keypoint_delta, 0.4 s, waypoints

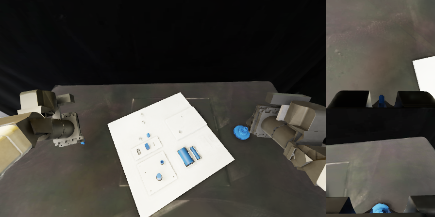R 327 461 242, 9 56 82, 99 0 -11, 26. L -309 485 186, -13 89 43, 96 1 27, 8. Camera 553, -1 83 56, 100 1 0

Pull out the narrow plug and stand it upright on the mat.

R500500500496500500504500500 L500532504493496505507496510
